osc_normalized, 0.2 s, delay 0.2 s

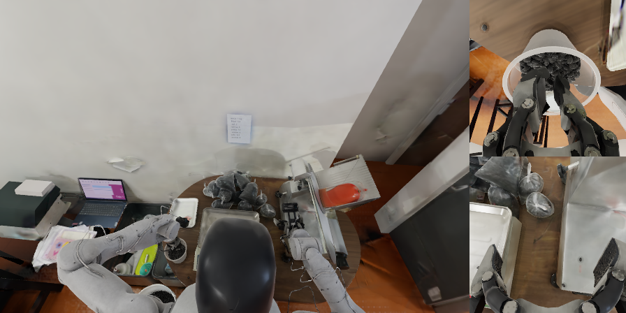R 456 -248 278, 80 11 -58, 15 -99 2, 120. L 327 305 102, 0 -1 -100, -33 -94 1, 6. Camera -42 -8 1214, 69 4 -72, 8 -100 2

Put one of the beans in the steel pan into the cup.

[0.000, 0.000, 0.000, 0.000, 0.000, 0.000, -1.00, 0.001, 0.001, -0.025, 0.000, 0.000, 0.000, 1.00]
